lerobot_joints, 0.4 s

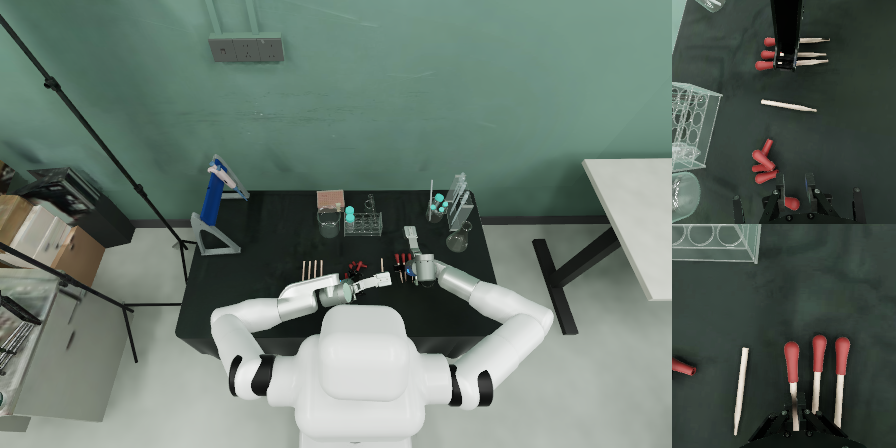R joints 65 53 -91 -100 118 28 -44, 464 -176 30, 40 16 -90, 16 -98 -11, 5. L joints -44 30 78 -114 -22 67 4, 389 -23 83, 53 -34 -77, -84 -33 -43, 22. Camera -120 35 1283, 53 3 -85, 4 -100 -1
{"right_j1.pos": 65.0, "right_j2.pos": 53.3, "right_j3.pos": -90.6, "right_j4.pos": -99.8, "right_j5.pos": 118.1, "right_j6.pos": 28.5, "right_j7.pos": -43.9, "right_grip.pos": 7, "left_j1.pos": -43.9, "left_j2.pos": 29.5, "left_j3.pos": 77.7, "left_j4.pos": -114.2, "left_j5.pos": -22.5, "left_j6.pos": 66.9, "left_j7.pos": 4.0, "left_grip.pos": 32}

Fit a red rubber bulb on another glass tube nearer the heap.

{"right_j1.pos": 65.0, "right_j2.pos": 44.8, "right_j3.pos": -90.7, "right_j4.pos": -94.2, "right_j5.pos": 124.4, "right_j6.pos": 25.5, "right_j7.pos": -56.8, "right_grip.pos": 0, "left_j1.pos": -41.3, "left_j2.pos": 24.9, "left_j3.pos": 74.4, "left_j4.pos": -112.3, "left_j5.pos": -65.9, "left_j6.pos": 68.2, "left_j7.pos": 48.2, "left_grip.pos": 31}
